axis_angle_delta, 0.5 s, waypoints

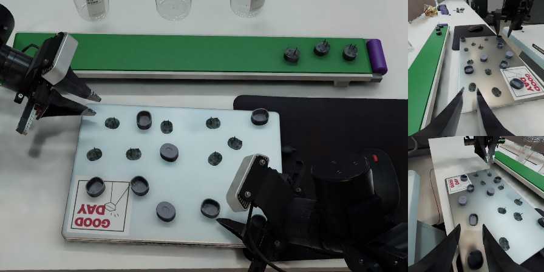R 245 -80 69, 37 74 -56, 90 -44 0, 42. L 415 129 70, -18 -87 -46, -98 19 1, 24. Camera -2 -4 724, 48 -5 -87, -2 -100 5

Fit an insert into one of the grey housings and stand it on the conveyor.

right position: 1.1 1.7 -2.6; rotation: -0.22 0.31 -0.92 1.4; gripper: 4.2
left position: -0.4 -2.2 -2.9; rotation: 0.06 -0.11 -0.99 4.9; gripper: 2.3
